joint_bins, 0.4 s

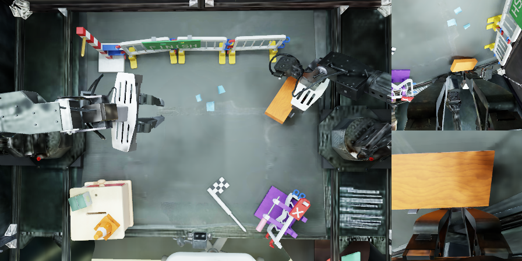R joints -44 -8 48 6 63 -11, 117 -316 54, -22 -10 -97, 80 -59 -12, 11. L joints 8 -16 14 4 61 -164, 63 86 270, 13 -48 -87, 97 -12 21, 19. Camera 8 -8 853, 2 3 -100, 0 -100 -3

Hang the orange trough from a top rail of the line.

136 148 106 160 160 124 0 108 139 117 148 147 138 81
